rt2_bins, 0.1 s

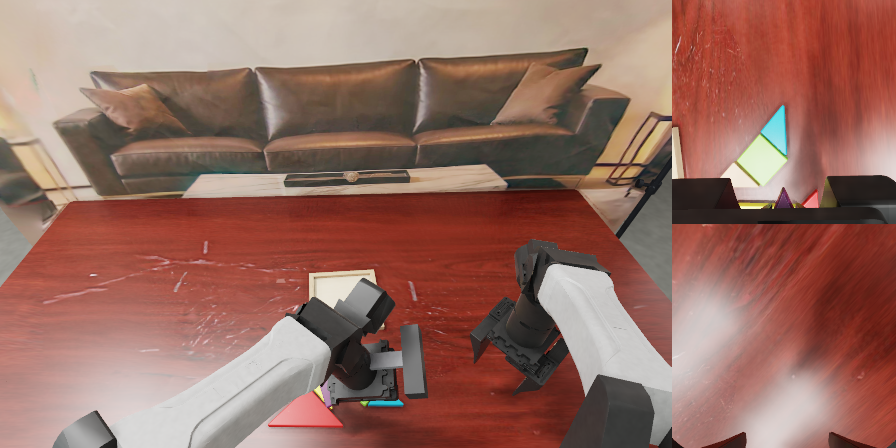R 357 -298 87, 3 -7 -100, -76 -65 2, 71. L 331 -49 87, 11 -36 -93, -99 4 -13, 18. Camera 72 -33 702, 73 1 -68, 1 -100 -1

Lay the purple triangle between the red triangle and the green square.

0 128 128 128 128 128 128 10 124 119 127 128 128 114 241
